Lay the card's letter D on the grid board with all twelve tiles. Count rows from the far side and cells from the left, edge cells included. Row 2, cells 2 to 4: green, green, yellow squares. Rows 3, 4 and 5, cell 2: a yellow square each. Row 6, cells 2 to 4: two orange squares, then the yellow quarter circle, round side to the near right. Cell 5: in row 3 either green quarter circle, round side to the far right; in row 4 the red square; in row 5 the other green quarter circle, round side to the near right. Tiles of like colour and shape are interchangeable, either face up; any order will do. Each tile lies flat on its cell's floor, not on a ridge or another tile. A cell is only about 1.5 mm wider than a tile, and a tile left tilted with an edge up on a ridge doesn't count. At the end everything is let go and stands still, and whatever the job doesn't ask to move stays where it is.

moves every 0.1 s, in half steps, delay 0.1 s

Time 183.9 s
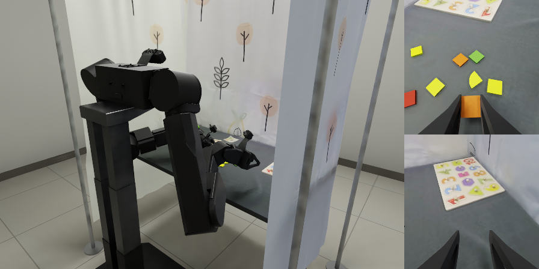C520 R552621496579545541546500411038e505617406 L517637555579559483476504403023e404622551

L478504542497462497500
L476500546499462496500
L473498546499462496500
L470498546500462497500
L466498544499464496500
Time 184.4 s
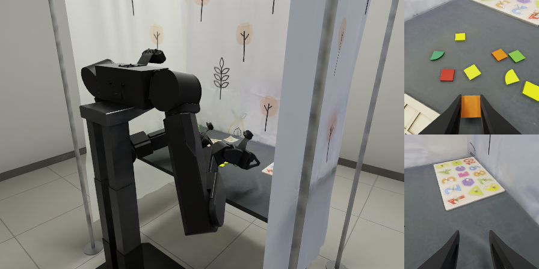C520 R552621496579545541546500411038e505617406 L514638568581557511510504401023e401626542

L463498544499464496500
L459502547502462496500
L458502543502462496500
L454502541500462497500
L449502542502462496500
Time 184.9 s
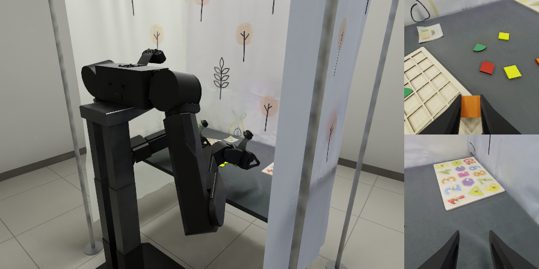C520 R552621496579545541546500411038e505617406 L506638582575555538543505410023e400629533

L445500543505462496500
L442504540503462497500
L440504537503462497500
L439504536503462497500e491504476
L433504532503462497500e487502482
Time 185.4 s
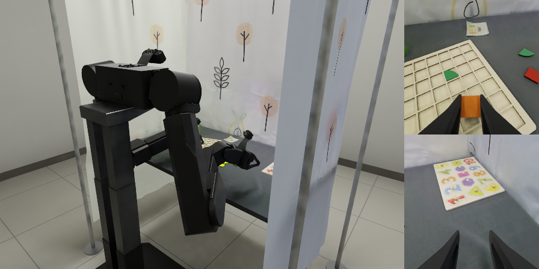C520 R552621496579545541546500411038e505617406 L495637594558551563571505430023e402630525

L432504531507464502500
L435506523505468503500
L445508515501472502500
L449508514501476502500e486500493
L464510507501486502500e480500507
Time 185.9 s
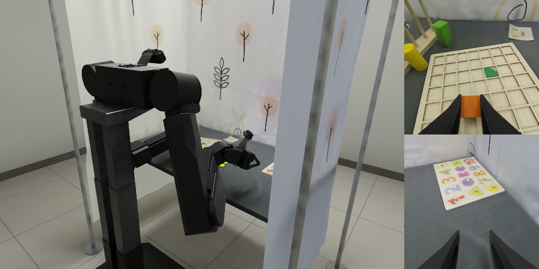C520 R552621496579545541546500411038e505617406 L482636602537547580589507454023e402631521

L473510502502494506500
L467510504501490504500
L464512507501488504500
L467514504499490506500e480500507
L466516503499490506500e476498512
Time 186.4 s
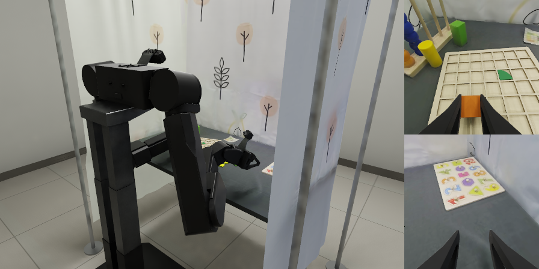C520 R552621496579545541546500411038e505617406 L477636604530546584593507463023e402631522

L476512502502496506500
L477516501498496507500
L476520499495496507500
L479518499498496507500
L482512500499498506500e481498511
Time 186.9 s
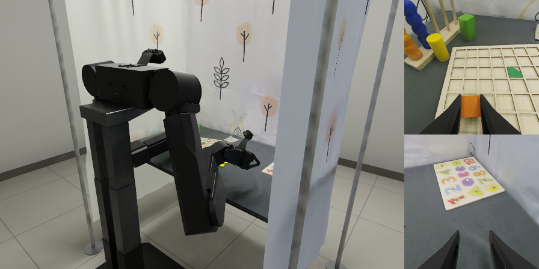C520 R552621496579545541546500411038e505617406 L475637604525548584594508467023e401631523

L483512498e481498511
L486508502
L484506503
L487506503
L486506502
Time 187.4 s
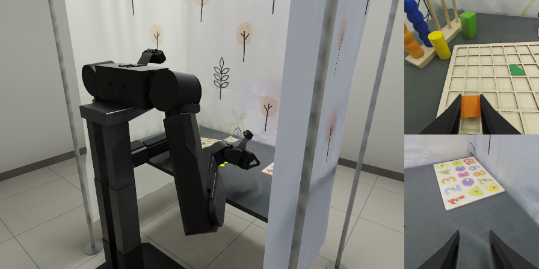C520 R552621496579545541546500411038e505617406 L474638603524549584594509468023e400630524

L487506500
L488506502
L490506501
L489506499
L489506499
L490506501
L490506501
L490506501
L489506499
L489506499
L490506501
L492506499
L492506499
L492506499
L490506498
L490506498
L493506498
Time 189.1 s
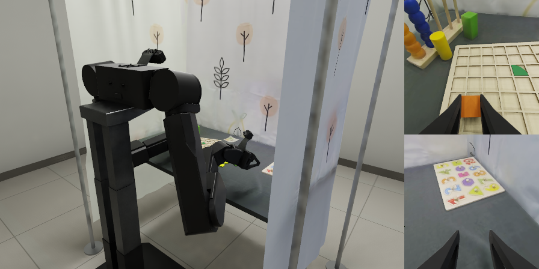C520 R552621496579545541546500411038e505617406 L473638604524549584594509468023e399630525

L493504498
L493504498
L493510495497500503500
L492514494494502505500
L491518492494504505500
L491516492494504505500
L491516489493502504500
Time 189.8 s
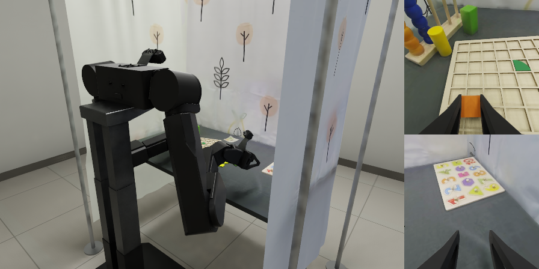C520 R552621496579545541546500411038e505617406 L472640603523552582594510467023e398630525

L495508494
L496504495e489498509
L496504495e489498509
hold
hold
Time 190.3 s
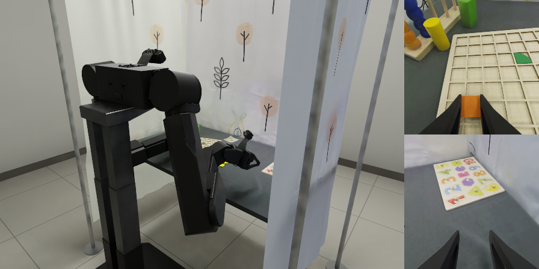C520 R552621496579545541546500411038e505617406 L472642602523555580593511465023e397630526

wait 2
L499502496498502501500
L499508496496502501500
L498510494494502502500
L498510494494502502500
L496508493494500502500
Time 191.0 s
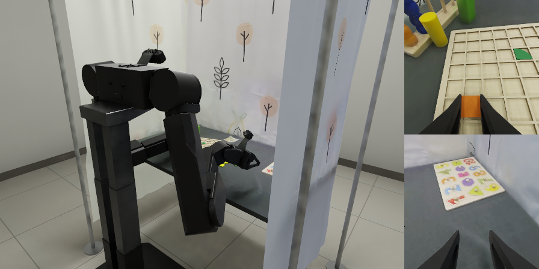C520 R552621496579545541546500411038e505617406 L472643601524557578593510464023e396630526

L495512491493500504500
L502508493496502501500
L506504495499504498500
L505504496e495498507
L499504498e495498507
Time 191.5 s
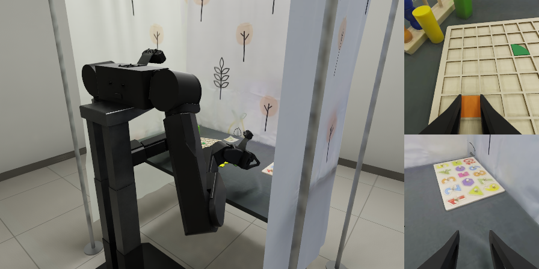C520 R552621496579545541546500411038e505617406 L473644600525560576592509462023e396630526

hold
hold
hold
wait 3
L499502498498498501514
L499502498498498501508
